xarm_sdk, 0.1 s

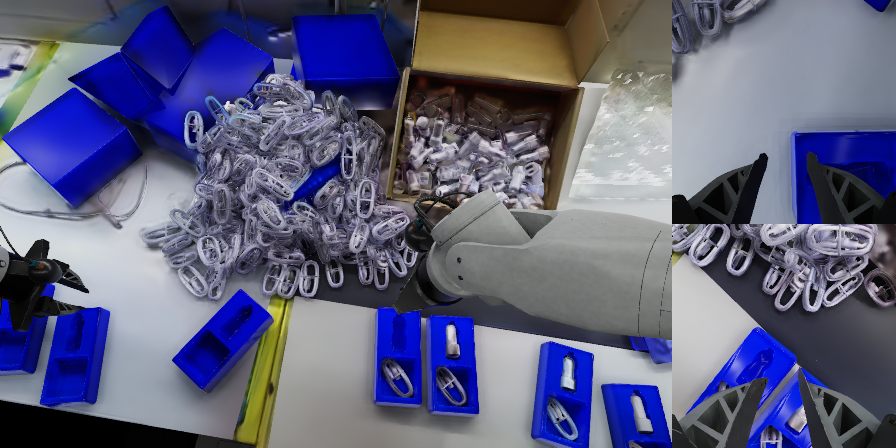R 353 -122 160, 13 12 -98, 68 -73 0, 28. L 287 456 58, 9 -34 -94, -98 -21 -1, 35. Camera 113 -25 838, 44 6 -90, 14 -99 0
right.set_servo_cartesian([353.2, -122.3, 159.8, 179.9, -10.1, 42.9])
right.set_gripper_position(295)
left.set_servo_cartesian([287.2, 455.7, 58.5, -179.1, -20.4, -78.2])
left.set_gripper_position(362)

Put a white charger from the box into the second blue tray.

right.set_servo_cartesian([353.2, -122.4, 159.8, 179.9, -10.0, 42.9])
right.set_gripper_position(289)
left.set_servo_cartesian([269.0, 475.8, 56.6, -179.9, -20.2, -78.0])
left.set_gripper_position(377)
